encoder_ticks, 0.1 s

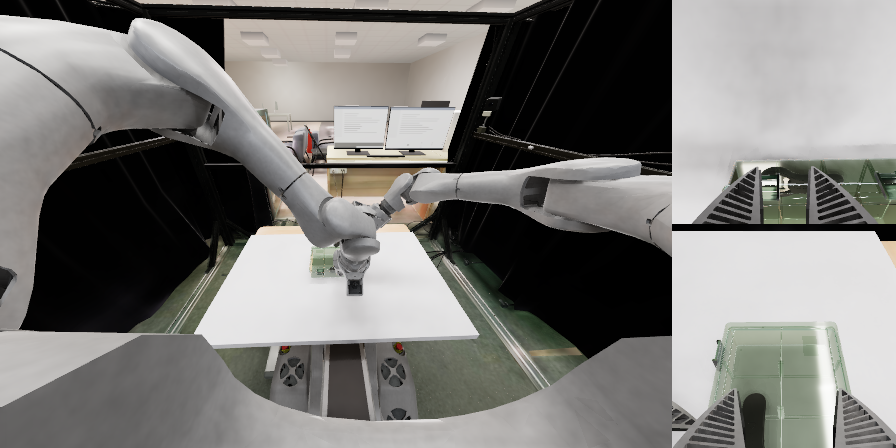R joints -2 -39 -100 -77 49 -16 52, 306 22 67, -1 65 -76, 100 3 1, 80. L joints -28 9 133 -126 14 34 -55, 215 -15 50, 50 1 -87, -2 100 0, 38. Base. Camera -239 27 548, 84 0 -55, 0 -100 0
2028,1607,908,1167,2600,1868,2640,80,1726,2156,3557,611,2203,2437,1422,38,0,0,2048

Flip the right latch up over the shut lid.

2051,1577,908,1138,2601,1854,2660,80,1719,2159,3557,581,2203,2459,1417,40,0,0,2048
